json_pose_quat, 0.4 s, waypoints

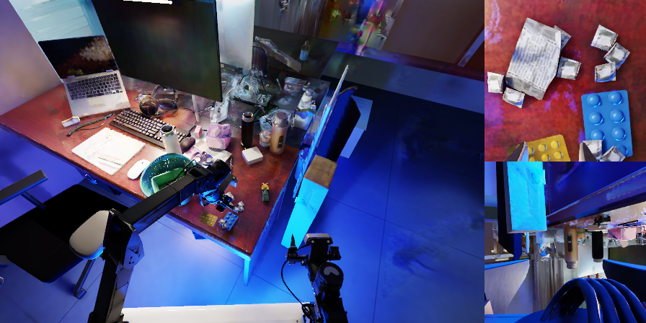R 238 -301 88, 96 1 -27, 0 100 4, 88. L 386 -2 75, 21 -15 -97, -61 -79 0, 32. Camera -58 -69 839, 65 -3 -76, -3 -100 1
{"right": {"position": [0.238, -0.301, 0.088], "rotation": [0.605, 0.012, 0.796, 0.014], "gripper": 0.088}, "left": {"position": [0.386, -0.002, 0.075], "rotation": [0.040, 0.938, -0.320, 0.124], "gripper": 0.032}}

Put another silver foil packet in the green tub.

{"left": {"position": [0.390, -0.061, 0.046], "rotation": [0.034, 0.951, -0.282, 0.120], "gripper": 0.031}}
